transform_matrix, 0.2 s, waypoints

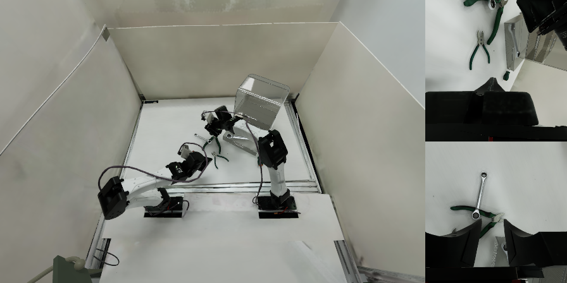R 420 41 104, 38 62 -69, 91 -40 14, 44. L 210 58 127, 72 -34 -60, 44 -44 78, 0. Camera -182 20 954, 52 2 -85, 0 -100 -2
right matrix: 0.190 0.907 0.376 0.420 0.677 -0.399 0.619 0.041 0.711 0.137 -0.690 0.104; gripper: 0.044
left matrix: 0.533 0.442 0.721 0.210 0.830 -0.438 -0.345 0.058 0.164 0.782 -0.601 0.127; gripper: 0.000

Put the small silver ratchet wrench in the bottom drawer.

right matrix: 0.332 0.871 0.361 0.412 0.675 -0.487 0.555 0.062 0.659 0.060 -0.750 0.091; gripper: 0.050
left matrix: 0.534 0.442 0.721 0.210 0.830 -0.439 -0.345 0.058 0.164 0.783 -0.601 0.128
